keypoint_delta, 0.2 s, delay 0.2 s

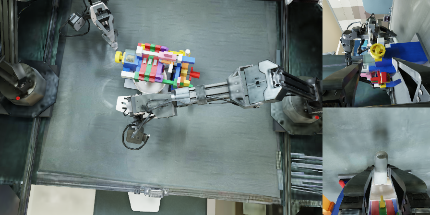R -56 983 235, 1 98 19, -98 -3 18, 22. L -151 901 424, 34 1 -94, 2 100 2, 54. Camera 1031, 0 97 23, 100 0 0

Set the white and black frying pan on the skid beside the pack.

R505504513480499505523500497 L500500500500505500500496500
